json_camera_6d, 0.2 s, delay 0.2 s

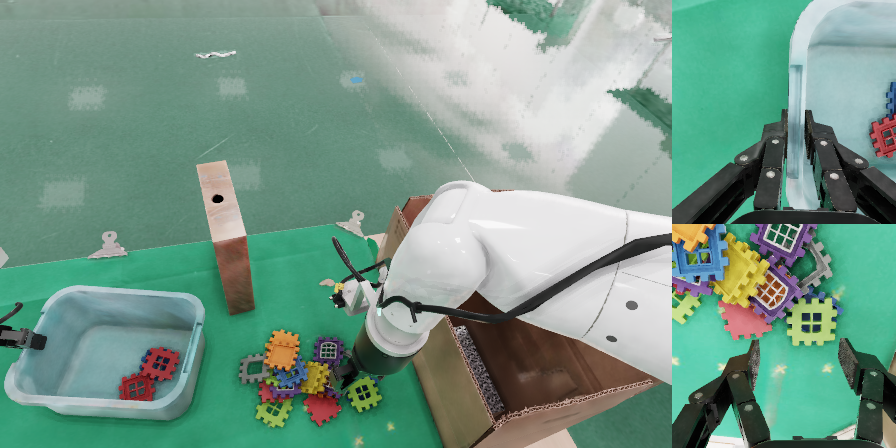R 40 255 653, -13 59 80, 92 -23 32, 64. L -468 183 621, -2 37 93, 100 4 0, 13. Camera 745, 10 -63 -77
{"right": {"position": [0.040, 0.255, 0.653], "rotation": [-0.368, -0.776, 0.512, 0.921, -0.227, 0.317], "gripper": 0.064}, "left": {"position": [-0.468, 0.183, 0.621], "rotation": [0.034, -0.929, 0.369, 0.999, 0.039, 0.005], "gripper": 0.013}}

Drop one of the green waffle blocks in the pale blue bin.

{"right": {"position": [0.054, 0.260, 0.656], "rotation": [-0.369, -0.769, 0.522, 0.922, -0.231, 0.312], "gripper": 0.065}, "left": {"position": [-0.468, 0.183, 0.620], "rotation": [0.035, -0.929, 0.369, 0.999, 0.039, 0.005], "gripper": 0.003}}
